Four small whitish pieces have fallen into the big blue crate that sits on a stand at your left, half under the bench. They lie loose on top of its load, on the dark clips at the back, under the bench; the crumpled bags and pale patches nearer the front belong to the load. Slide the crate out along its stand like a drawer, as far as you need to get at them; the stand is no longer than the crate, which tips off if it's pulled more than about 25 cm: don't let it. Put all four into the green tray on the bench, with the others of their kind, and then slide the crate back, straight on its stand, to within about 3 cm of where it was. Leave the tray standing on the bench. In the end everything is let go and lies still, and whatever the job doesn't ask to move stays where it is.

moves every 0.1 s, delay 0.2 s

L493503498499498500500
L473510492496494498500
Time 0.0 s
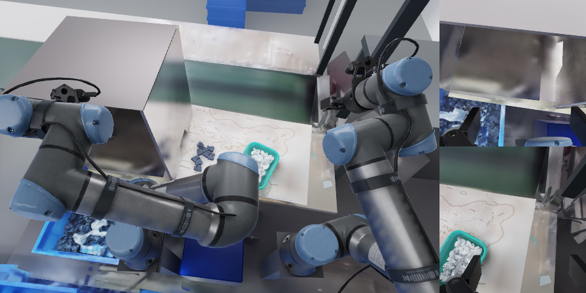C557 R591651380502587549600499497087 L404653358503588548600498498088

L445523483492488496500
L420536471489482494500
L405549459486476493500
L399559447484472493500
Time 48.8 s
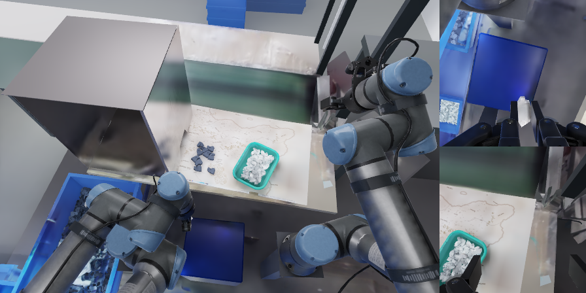C557 R591651380502587549600499497087 L466720310500600501487499599015

hold
hold
hold
hold
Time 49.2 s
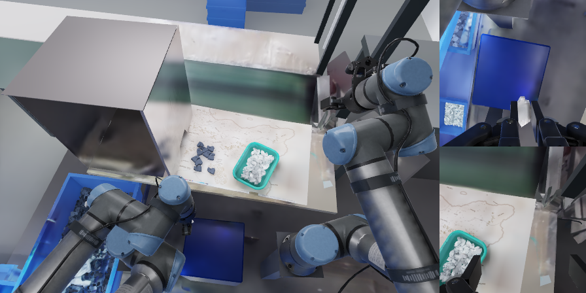C557 R591651380502587549600499497087 L467720308500600501491499600015

L501499502
L505495508500501500490
L512490517
L520486527500503500490
L527485536500503500490
L534486544500504500490
L542489551500504500490
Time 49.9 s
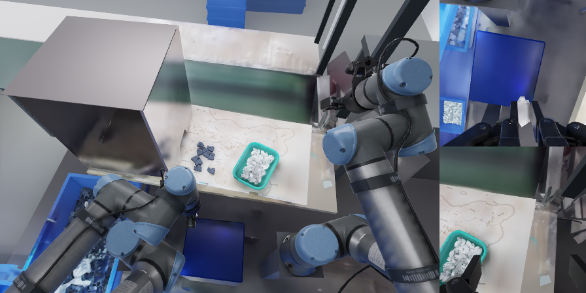C557 R591651380502587549600499497087 L472717314500600501493499600015

L549495557500504500490
L555504561500505500490
L559514563500505500490
L562524562500505500490
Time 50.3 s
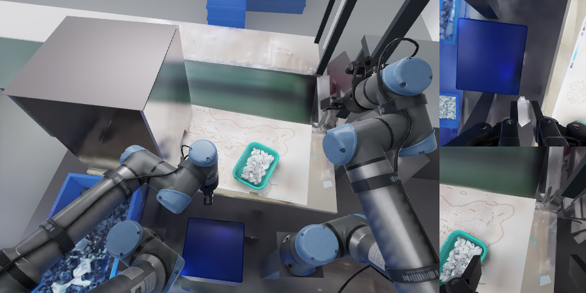C557 R591651380502587549600499497087 L487714333500600501498499600015

L563533559500504500490
L561541554500504500490
L558547548500504500490
L552550541500504500490
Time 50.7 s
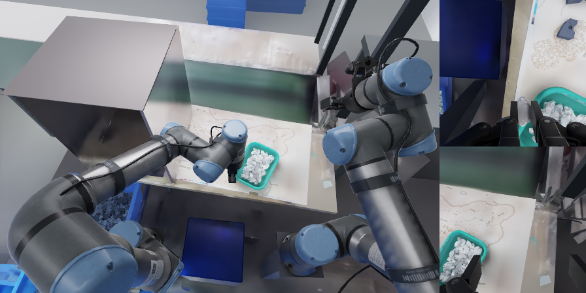C557 R591651380502587549600499497087 L509723355500600501503499600015

L546549533500504500490
L537544525500503500490
L528535518
L517522510
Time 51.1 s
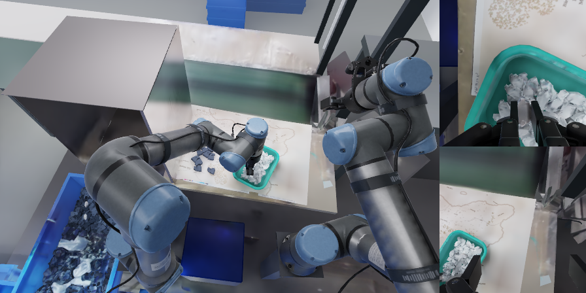C557 R591651380502587549600499497087 L527741370500600500508500600015

L508510505
L502502501
hold
hold
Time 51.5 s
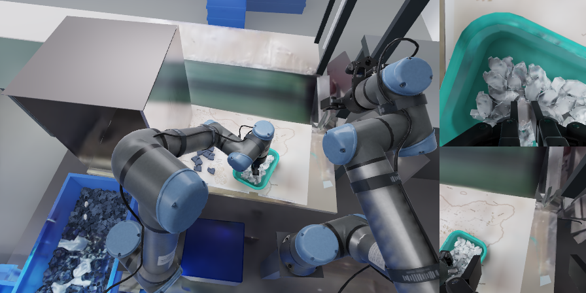C557 R591651380502587549600499497087 L533748373500600500509500600015

hold
L500498500500501500522
L500497500500501500522
L500497500500501500522
L501498501500500500512
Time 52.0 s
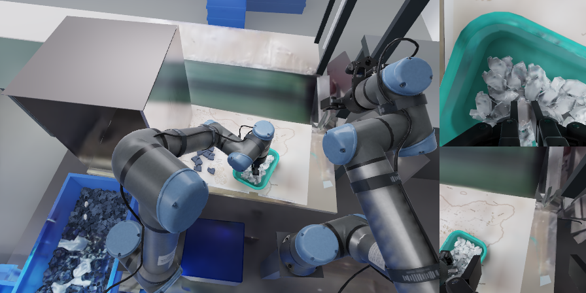C557 R591651380502587549600499497087 L533748373500600500509500600015

L501498501
hold
hold
hold
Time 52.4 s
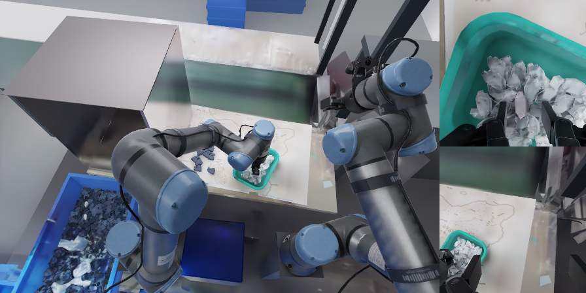C557 R591651380502587549600499497087 L533748373500600500510500600037

L498497499
L491488495
L481475489500498500500
L470463481
L461455473500497500500
L453451465500497500500
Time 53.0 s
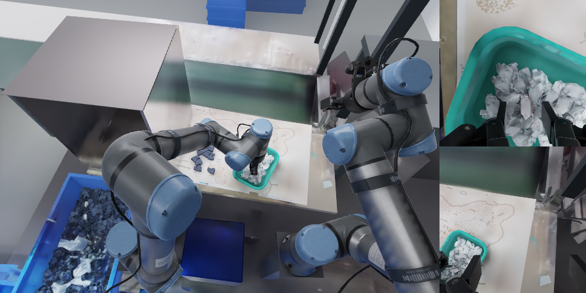C557 R591651380502587549600499497087 L529742371500600500509500600037

L446450458500496500500
L441454451500495500500
L438460444500495500500
L437469440500495500500
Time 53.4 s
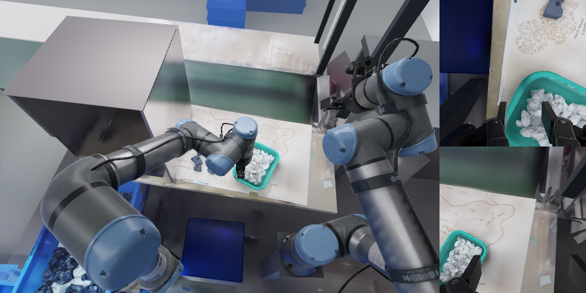C557 R591651380502587549600499497087 L515727360500600500505500600037

L438479438500495500500
L441489438500495500500
L447498439500496500500
L453506444500496500500
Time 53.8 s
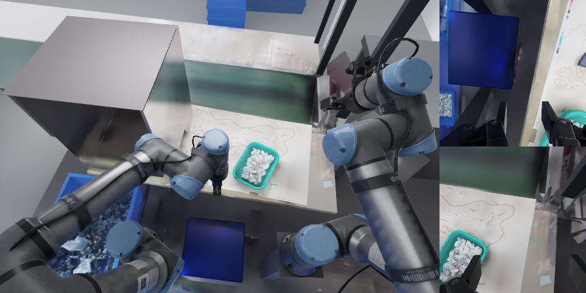C557 R591651380502587549600499497087 L490714336500600500498500600037

L460512450500497500500
L467515458500497500500
L474516466500497500500
L481514476
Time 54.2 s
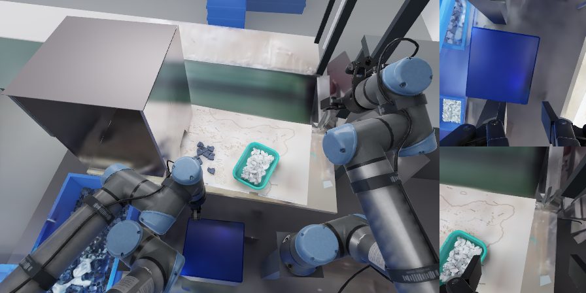C557 R591651380502587549600499497087 L473716316500600500494500600037

L489510485
L496504493
L499502498
hold
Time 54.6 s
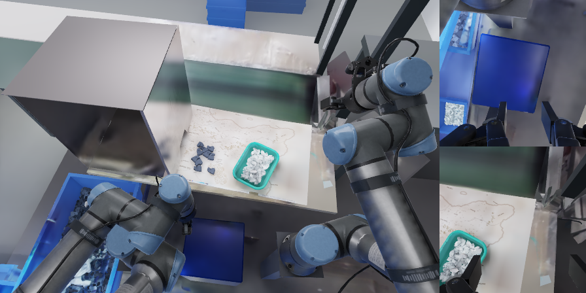C557 R591651380502587549600499497087 L467720308500600501491499600037

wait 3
L499501501500499500500
L497501506500496500500
L495500512500493500500
L492500519500489500500
L488499524500485500500
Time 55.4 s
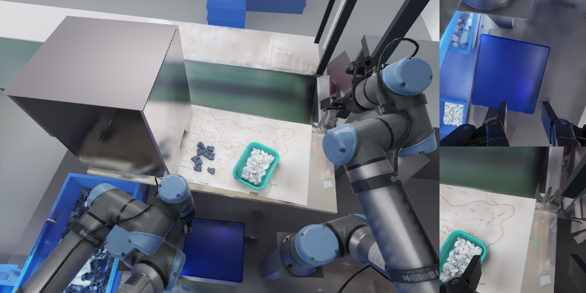C557 R591651380502587549600499497087 L466720309500600500488500599037

L484499529500481500500
L480499533500478500500
L475499535500476500500
L469499537500474500500
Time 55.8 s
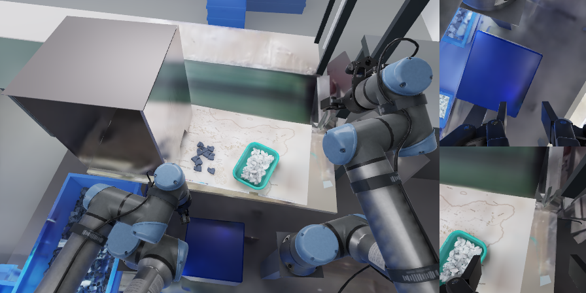C557 R591651380502587549600499497087 L462720318500600500470500595037

L464499535500472500500
L459499533500471500500
L455499530500469500500
L452499527500469500500
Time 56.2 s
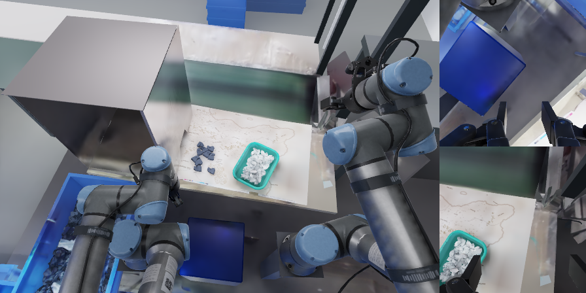C557 R591651380502587549600499497087 L451720331500600500440500580037

L449499522500469500500
L447499517501469500500
L446499511501470500500
L449499506500471500500
